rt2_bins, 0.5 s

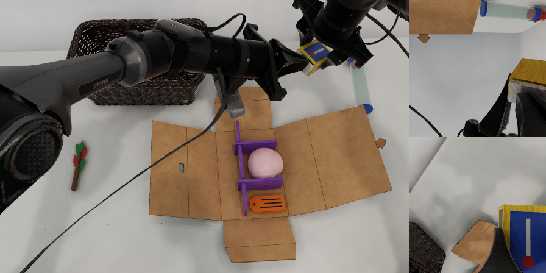R 430 -168 175, 27 4 -96, -74 -63 -23, 44. L 396 -128 183, 22 -89 -40, 97 22 3, 0. Camera 6 11 625, 50 4 -86, -1 -100 -5

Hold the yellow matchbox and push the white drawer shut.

0 128 128 128 128 128 128 154 129 126 127 128 128 128 255
